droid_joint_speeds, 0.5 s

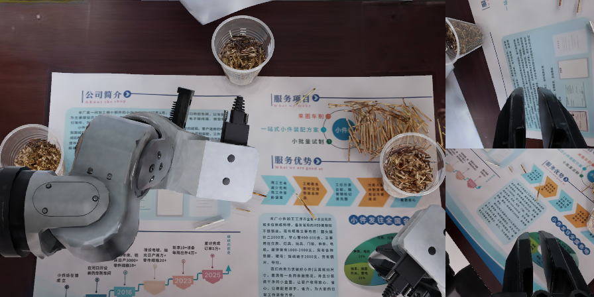R joints -24 -105 70 -39 64 -4 3, 165 -149 86, 39 54 -74, 75 -65 -8, 9. L joints -68 44 -70 -33 11 74 -61, 270 45 94, 32 -18 -93, -91 23 -35, 11. Camera 77 -2 742, 28 0 -96, 1 -100 0

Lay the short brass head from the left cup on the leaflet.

[0.00, 0.00, 0.00, 0.00, 0.00, 0.00, 0.00, 0.87, -0.79, 0.16, -0.61, 0.12, -1.89, -0.29, 1.48, 0.87]
